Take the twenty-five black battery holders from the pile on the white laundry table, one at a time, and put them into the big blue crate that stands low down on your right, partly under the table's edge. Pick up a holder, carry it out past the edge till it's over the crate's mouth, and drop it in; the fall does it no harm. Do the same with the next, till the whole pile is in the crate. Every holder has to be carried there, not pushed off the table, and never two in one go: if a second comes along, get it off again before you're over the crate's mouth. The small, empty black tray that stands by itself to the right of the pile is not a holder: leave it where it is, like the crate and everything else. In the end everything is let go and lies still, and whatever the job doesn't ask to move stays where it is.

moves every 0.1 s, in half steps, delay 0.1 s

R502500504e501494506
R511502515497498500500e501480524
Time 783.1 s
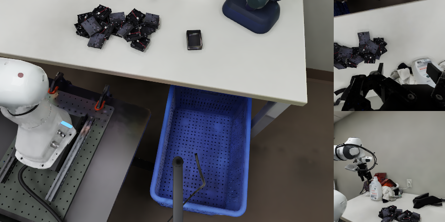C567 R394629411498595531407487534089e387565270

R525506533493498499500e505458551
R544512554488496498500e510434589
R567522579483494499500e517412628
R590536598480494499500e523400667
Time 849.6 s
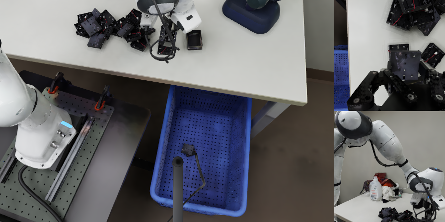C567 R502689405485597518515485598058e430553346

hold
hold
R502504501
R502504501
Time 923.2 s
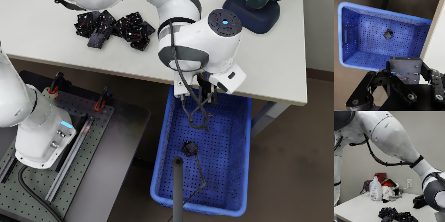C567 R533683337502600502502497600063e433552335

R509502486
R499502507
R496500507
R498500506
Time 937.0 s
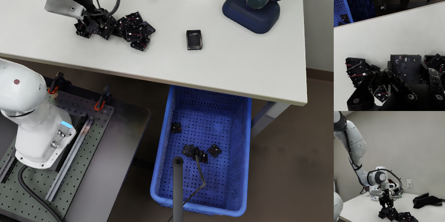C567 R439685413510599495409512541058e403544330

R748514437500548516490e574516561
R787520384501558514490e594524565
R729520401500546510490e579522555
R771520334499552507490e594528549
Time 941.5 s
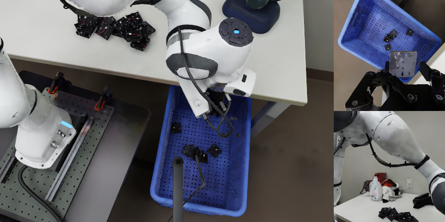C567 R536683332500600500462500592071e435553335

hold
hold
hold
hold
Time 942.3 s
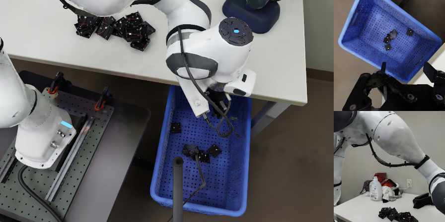C567 R536683332500600500462500592079e435553335

hold
R485500550502484501500e491496505
R437498674503442503500e463486516
R350496824505386504500e424472526
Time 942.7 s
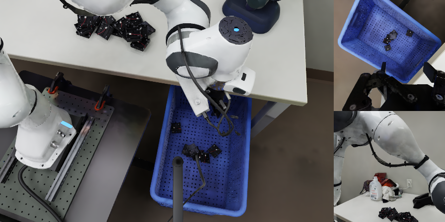C567 R535683335500600500459500591079e434553336

R357496787506398502500e429474520
R389494686506432502500e445478507
R329488696506404499500e428474493
R250482722504366495500e406468479
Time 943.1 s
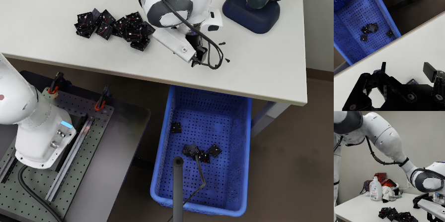C567 R516683378497600500423497563079e426551341

R274484692505384497500e416472480
R335488628507424495500e441480477
R336488596507420495500e444482467
R367490561505424494500e455486466
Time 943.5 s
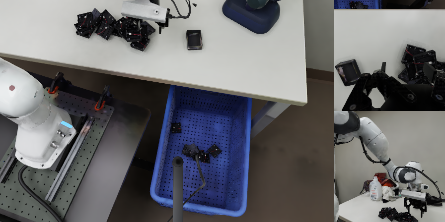C567 R484681407497600498401497517079e416547341

R395494546507440495500e465488474
R437496526508464496500
R482500503507482498500
R505502491507490498500
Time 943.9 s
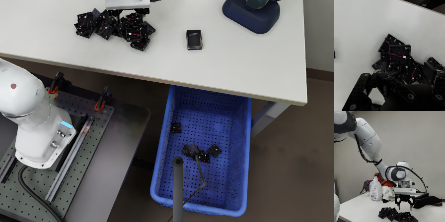C567 R468679415499600497400499491079e411546338

R509502492505492497500
R508502494505494497500
R504502495504496498500
hold
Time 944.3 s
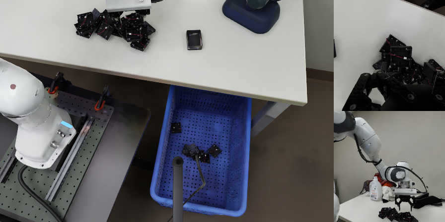C567 R469680414500600499401500489079e411546337

hold
hold
hold
hold
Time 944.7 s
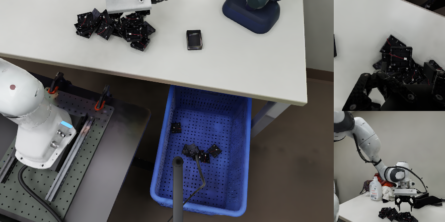C567 R469680414500600500401500487079e411546337

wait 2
R498528506
R497550510502500501500
R497562510
R497570510
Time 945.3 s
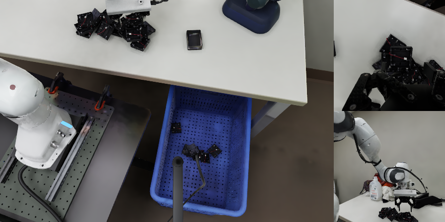C567 R469682414501600501401501487079e411546338

R500566510
R502558510496498502500
R502550510
R504542511
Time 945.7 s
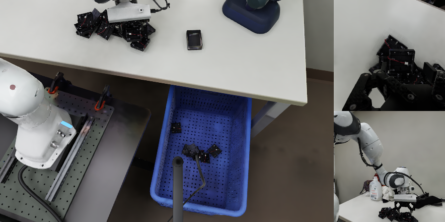C567 R468689414500600501401500487079e414547343

R505536512
R505530512
R505530512
R505530512
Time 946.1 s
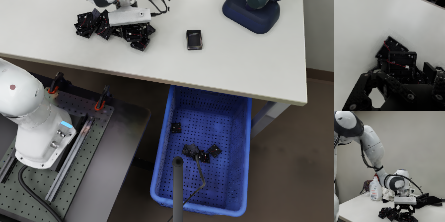C567 R468693414500600500401500486079e415549346

R505530512
R507524511
R507520511
R507514511
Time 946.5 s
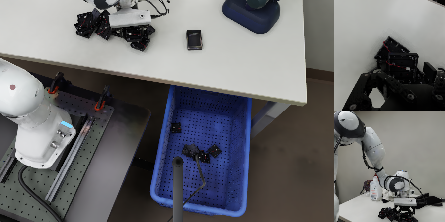C567 R468696414500600500401500486079e416549348

R507512511
R505512512
R505512512
R507510511
R505510509
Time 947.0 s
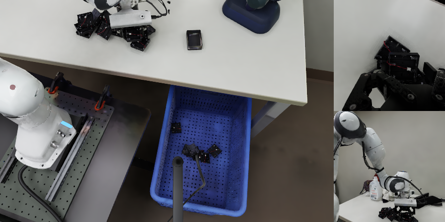C567 R468696415500600500401500486079e416550349

R503506505
R500502503
hold
R497496500
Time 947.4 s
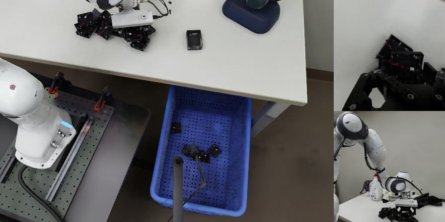C567 R469698416500600499401500486079e417551350

R497496500
R496496499
R497496497
R497496497
R497496497
R498496496
R498496496
R498496496
R498496496
R498496496
R498498496
R498498496
R498500496
R498500496
hold
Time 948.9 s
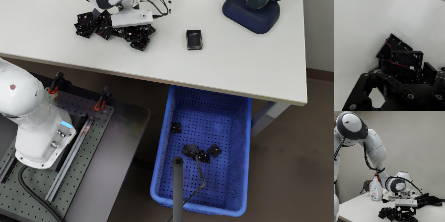C567 R469697416500600500401500486079e417550350

hold
hold
hold
R500500500500500500460
R500500500500500500460
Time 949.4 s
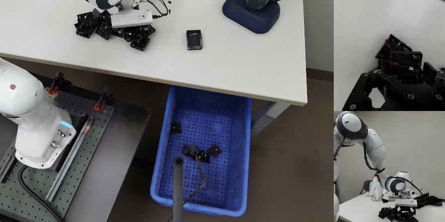C567 R469697415500600500401500486076e417550350

R500500500500500500460
R500500500500500500460
R500500500500500500460
R500500500500500500460
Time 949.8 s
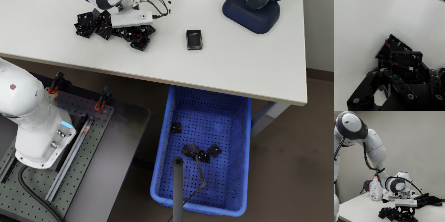C567 R469697415500600500401500486058e417550350

R500500500500500500460
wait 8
R500454500
R500408500
R500392500
